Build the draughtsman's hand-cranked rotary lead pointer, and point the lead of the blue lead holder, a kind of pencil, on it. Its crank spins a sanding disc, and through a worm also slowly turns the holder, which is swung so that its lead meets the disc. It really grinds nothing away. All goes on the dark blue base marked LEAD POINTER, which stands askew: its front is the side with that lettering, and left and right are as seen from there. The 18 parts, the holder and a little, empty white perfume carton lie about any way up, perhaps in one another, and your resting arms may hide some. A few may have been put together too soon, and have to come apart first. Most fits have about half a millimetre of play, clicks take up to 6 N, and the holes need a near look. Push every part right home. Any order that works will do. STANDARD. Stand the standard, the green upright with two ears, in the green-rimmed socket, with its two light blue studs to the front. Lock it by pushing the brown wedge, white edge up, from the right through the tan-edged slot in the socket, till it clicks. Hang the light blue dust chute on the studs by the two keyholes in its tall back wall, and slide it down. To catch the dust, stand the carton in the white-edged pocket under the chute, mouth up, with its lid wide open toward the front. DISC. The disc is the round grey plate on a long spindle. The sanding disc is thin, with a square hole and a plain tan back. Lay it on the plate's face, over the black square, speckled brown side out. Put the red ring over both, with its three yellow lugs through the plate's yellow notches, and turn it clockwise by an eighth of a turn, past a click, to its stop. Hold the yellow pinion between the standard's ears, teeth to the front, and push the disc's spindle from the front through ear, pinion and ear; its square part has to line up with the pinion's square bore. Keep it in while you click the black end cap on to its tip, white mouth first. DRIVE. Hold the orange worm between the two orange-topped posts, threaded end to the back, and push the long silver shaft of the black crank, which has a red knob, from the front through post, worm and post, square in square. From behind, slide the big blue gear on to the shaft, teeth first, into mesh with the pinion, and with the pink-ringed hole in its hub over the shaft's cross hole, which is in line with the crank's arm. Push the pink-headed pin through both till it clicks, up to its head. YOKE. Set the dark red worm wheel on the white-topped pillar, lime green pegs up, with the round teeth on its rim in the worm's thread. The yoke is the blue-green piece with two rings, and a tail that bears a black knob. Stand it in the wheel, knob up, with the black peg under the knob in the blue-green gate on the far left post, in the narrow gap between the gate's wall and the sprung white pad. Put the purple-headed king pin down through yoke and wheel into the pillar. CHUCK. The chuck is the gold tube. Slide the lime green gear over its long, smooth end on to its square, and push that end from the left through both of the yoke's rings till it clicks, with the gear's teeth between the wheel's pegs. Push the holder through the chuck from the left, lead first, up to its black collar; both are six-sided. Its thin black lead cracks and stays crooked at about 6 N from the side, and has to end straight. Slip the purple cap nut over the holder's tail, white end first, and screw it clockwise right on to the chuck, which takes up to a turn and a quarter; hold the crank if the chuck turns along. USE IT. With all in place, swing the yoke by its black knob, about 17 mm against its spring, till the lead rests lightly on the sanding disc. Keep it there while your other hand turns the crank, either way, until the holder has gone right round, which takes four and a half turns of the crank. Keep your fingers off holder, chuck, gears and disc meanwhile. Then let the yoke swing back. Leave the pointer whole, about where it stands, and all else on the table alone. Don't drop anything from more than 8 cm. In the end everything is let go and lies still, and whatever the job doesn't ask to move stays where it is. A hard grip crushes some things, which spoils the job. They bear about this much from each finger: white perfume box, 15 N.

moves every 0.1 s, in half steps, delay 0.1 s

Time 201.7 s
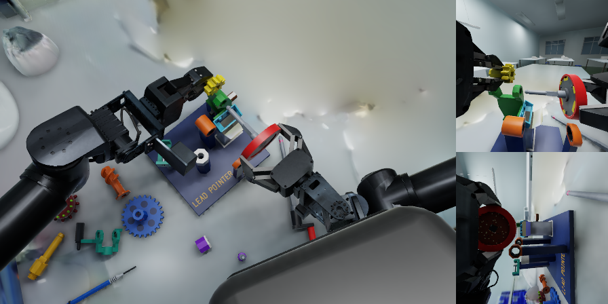C576 R511682301436522574424499435096e616628275 L487669328569531565477595479022e411621223

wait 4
L500504500
L500508500
L498512499
L498514499
L500510500
L501510498
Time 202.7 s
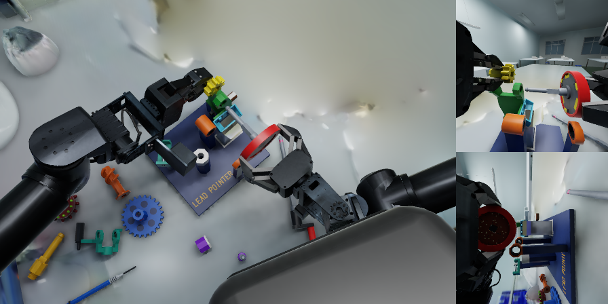C576 R510681301436522574424498435096e616628275 L487671328569531565477595479022e412622223

L500510500
L500510500
L501510496
L504510495
L501508496
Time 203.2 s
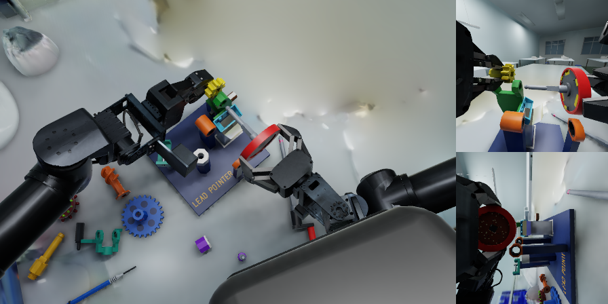C576 R510681301436522574424498435096e616628275 L487673328569531565477595479022e413622223

L500508500
L498512499
L501514498
L501510498
L500508500
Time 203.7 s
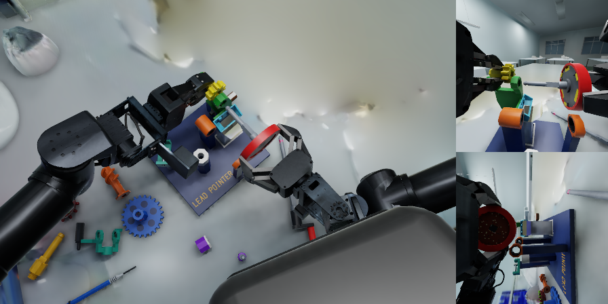C576 R510681301436522574424498435096e616628275 L487675328569531565477595479022e413623223

L500510500
L500512500
L499510497
L499510497
L498512499
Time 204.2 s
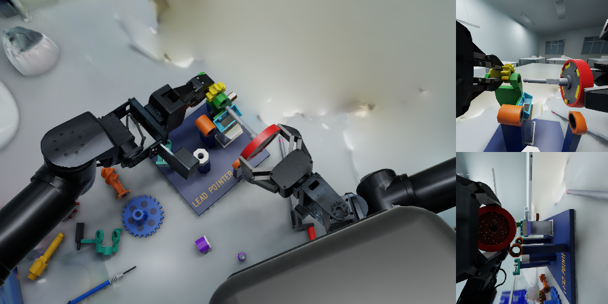C576 R510681301436522574424498435096e616628275 L487677328569531565477595479022e414624224

L500514500
L500508500
L500508500
L500510500
L499514497
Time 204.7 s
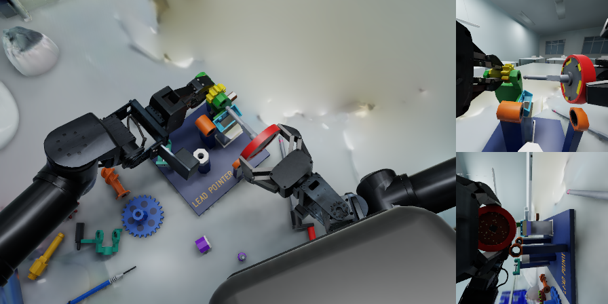C576 R510681301436522574424498435096e616628275 L487679328569531565477595479022e415624224

L499510497
L500506500
hold
hold
hold
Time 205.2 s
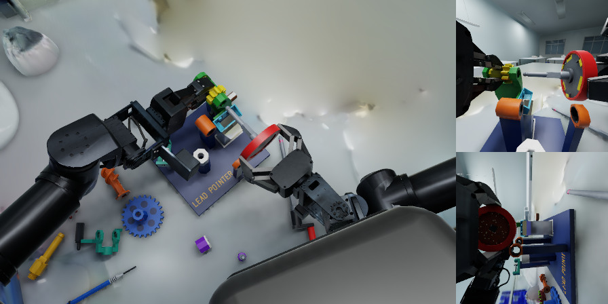C576 R510681301436522574424498435096e616628275 L487681328569531565477595479022e415625225

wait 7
R499500502
R497500503497500501490
R494500506
R493498508
R492498512
R495500509
R495500509
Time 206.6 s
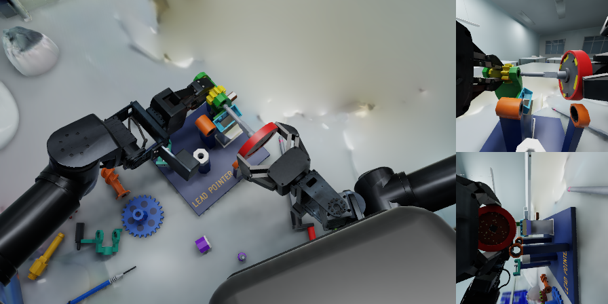C576 R509681302436522574424497435096e615628276 L487681328569531565477595479022e415625225

R494502511
R492500512
R495500509
R495500509
R494500511
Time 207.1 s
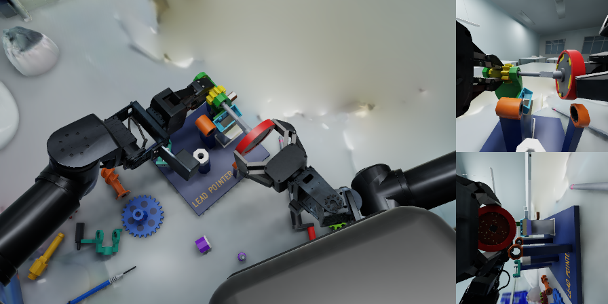C576 R508681303436522574424497435096e614628277 L487681328569531565477595479022e415625225

R492500512
R495500509
R495500509
R492500510
R492500512
